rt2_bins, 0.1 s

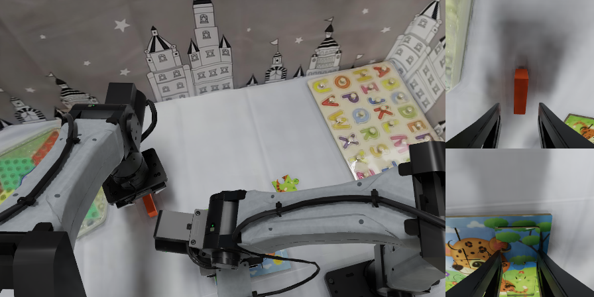R 105 32 22, 1 -1 -100, 5 100 -1, 39. L 253 159 60, -2 1 -100, 20 -98 -1, 41. Camera 7 67 684, 43 -11 -90, -25 -97 0

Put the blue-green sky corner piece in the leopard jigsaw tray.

0 129 129 128 127 130 128 187 128 128 128 128 128 128 151
